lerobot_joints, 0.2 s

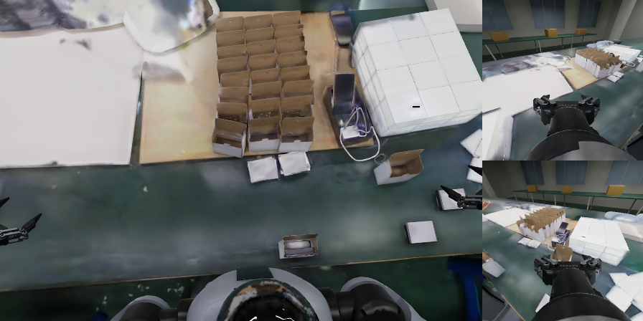R joints -129 36 108 91 40 -22 -75, 300 -586 244, 72 40 -57, 48 -88 -1, 102. L joints 135 -40 -114 -92 -40 24 76, 306 584 257, 73 -40 -56, -48 -88 0, 102. Camera 96 24 1178, 30 -2 -95, -8 -100 0
{"right_j1.pos": -129.5, "right_j2.pos": 36.3, "right_j3.pos": 107.8, "right_j4.pos": 91.0, "right_j5.pos": 39.6, "right_j6.pos": -22.0, "right_j7.pos": -75.4, "right_grip.pos": 100, "left_j1.pos": 134.6, "left_j2.pos": -39.9, "left_j3.pos": -113.7, "left_j4.pos": -91.7, "left_j5.pos": -40.4, "left_j6.pos": 23.6, "left_j7.pos": 76.0, "left_grip.pos": 100}

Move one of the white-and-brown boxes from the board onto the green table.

{"right_j1.pos": -129.6, "right_j2.pos": 35.3, "right_j3.pos": 107.5, "right_j4.pos": 91.2, "right_j5.pos": 39.5, "right_j6.pos": -22.1, "right_j7.pos": -75.5, "right_grip.pos": 61, "left_j1.pos": 134.6, "left_j2.pos": -39.9, "left_j3.pos": -113.7, "left_j4.pos": -91.7, "left_j5.pos": -40.4, "left_j6.pos": 23.6, "left_j7.pos": 76.0, "left_grip.pos": 100}
